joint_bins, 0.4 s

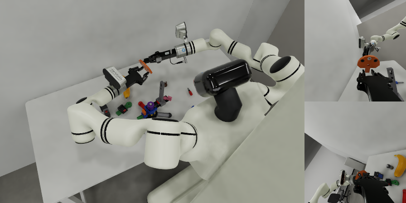R joints 42 93 -110 -67 -50 -50 -198, 444 29 321, 29 94 -18, 32 -27 -91, 6. L joints -45 -80 159 49 159 -62 147, 431 53 276, 31 -94 -16, -93 -26 -25, 30. Camera -176 348 1035, 48 -27 -83, -49 -87 0

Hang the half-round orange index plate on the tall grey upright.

128 128 128 128 128 128 128 0 127 127 128 129 128 130 128 119
